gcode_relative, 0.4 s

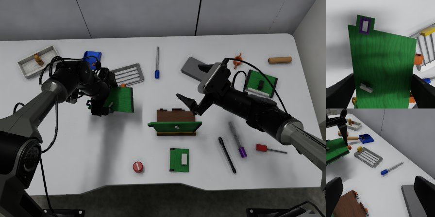R 369 -76 207, 60 70 -39, 79 -60 14, 99. L 376 171 98, 17 -23 -96, 97 -14 21, 80. Camera 9 2 853, 40 0 -92, -1 -100 -1

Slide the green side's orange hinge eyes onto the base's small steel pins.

T1 G91 G1 X-22.8 Y14.4 Z1.1 A-2.8 B-3.8 C9.5 S99.8
T2 G91 G1 X-15.6 Y-47.7 Z23.7 A-5.1 B-1.9 C-2.7 S38.7
